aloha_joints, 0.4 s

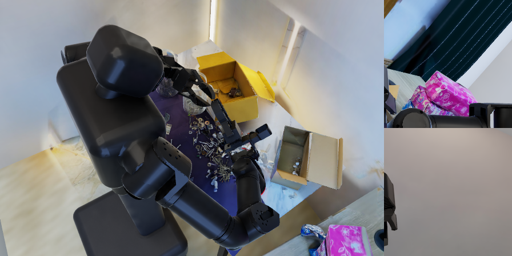R joints -44 -47 79 -96 -108 4 82, 322 -29 269, -17 69 71, 51 68 -53, 14. L joints 8 34 -11 -137 -6 -12 -47, 307 -12 279, 24 -97 -5, -64 -12 -76, 25. Camera -70 -553 1097, 27 48 -83, 86 -51 -1
[0.139, 0.593, -0.195, -2.398, -0.097, -0.204, -0.827, 0.27, -0.760, -0.813, 1.376, -1.681, -1.887, 0.067, 1.436, 0.15]

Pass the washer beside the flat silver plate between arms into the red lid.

[0.219, 0.626, -0.099, -2.451, -0.041, -0.221, -0.842, 0.28, -0.760, -0.813, 1.376, -1.681, -1.887, 0.067, 1.437, 0.06]
